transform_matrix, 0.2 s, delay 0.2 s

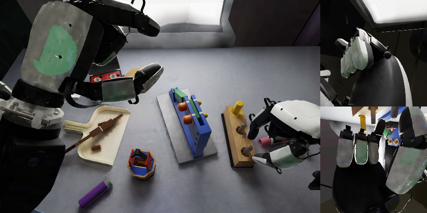R 334 -168 90, 0 87 -49, -100 0 0, 32, tips 47 100 70, 48 42 73, 23 73 8, 36 71 -7, 49 71 -22. L 383 44 326, 18 -98 -12, 61 1 79, 34, tips 27 -103 76, 27 -41 79, 18 -73 13, 35 -70 1, 50 -70 -13. Camera 166 30 500, 57 2 -82, -2 -100 -4
right matrix: -0.003 -1.000 0.002 0.334 -0.492 0.003 0.871 -0.168 -0.871 0.002 -0.492 0.090; gripper: 0.032; thumb: 0.047 0.100 0.070; index: 0.048 0.042 0.073; middle: 0.023 0.073 0.008; ring: 0.036 0.071 -0.007; little: 0.049 0.071 -0.022
left matrix: 0.772 0.610 0.178 0.383 0.215 0.013 -0.977 0.044 -0.598 0.792 -0.121 0.326; gripper: 0.034; thumb: 0.027 -0.103 0.076; index: 0.027 -0.041 0.079; middle: 0.018 -0.073 0.013; ring: 0.035 -0.070 0.001; little: 0.050 -0.070 -0.013

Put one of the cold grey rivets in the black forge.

right matrix: -0.001 -1.000 0.006 0.335 -0.494 0.006 0.870 -0.164 -0.870 -0.002 -0.494 0.081; gripper: 0.029
left matrix: 0.772 0.610 0.178 0.383 0.215 0.012 -0.976 0.044 -0.598 0.792 -0.122 0.326; gripper: 0.040; index: 0.027 -0.042 0.079
